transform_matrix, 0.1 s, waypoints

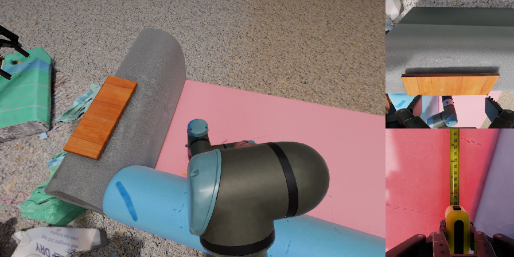R 493 60 56, -20 -5 -98, -95 -22 21, 31. L 542 636 534, -1 -62 -79, 100 0 -1, 87. Camera 196 6 1024, 46 11 -88, 24 -97 0
right matrix: 0.230 -0.952 -0.202 0.493 -0.973 -0.224 -0.052 0.060 0.004 0.208 -0.978 0.056; gripper: 0.031
left matrix: -0.003 1.000 -0.007 0.542 0.787 -0.002 -0.617 0.636 -0.617 -0.007 -0.787 0.534; gripper: 0.087

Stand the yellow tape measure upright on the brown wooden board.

right matrix: 0.462 -0.870 -0.171 0.515 -0.886 -0.459 -0.057 0.141 -0.029 0.178 -0.984 0.175; gripper: 0.000
left matrix: 0.000 1.000 -0.005 0.541 0.786 -0.003 -0.618 0.636 -0.618 -0.003 -0.786 0.533
